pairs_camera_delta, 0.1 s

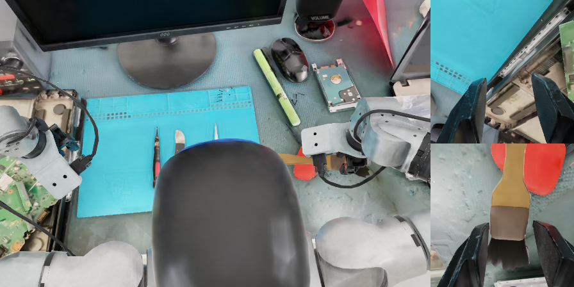R 238 34 669, 3 41 91, 3 -91 41, 36. L -268 20 645, 7 21 98, -79 60 -7, 36. Camera 682, 0 -42 -91

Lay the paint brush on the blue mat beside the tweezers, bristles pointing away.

R: position x=-1 y=-1 z=-7 rotation rx=-0.7 ry=-0.4 rz=+0.2 grip=-36 | L: position x=+0 y=+0 z=+0 grip=+1
